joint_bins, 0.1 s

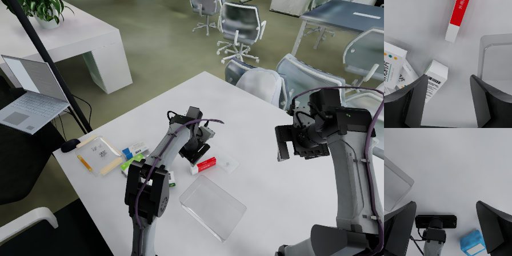R joints -10 85 109 -88 -5 -11, 271 -269 309, 45 1 -89, 3 -100 0, 87. L joints -23 116 107 -65 4 26, 394 70 141, 23 -18 -96, -75 -66 -6, 60. Camera -96 73 837, 70 -2 -72, -4 -100 -1

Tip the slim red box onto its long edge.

128 128 128 128 128 128 255 125 136 135 127 128 132 169
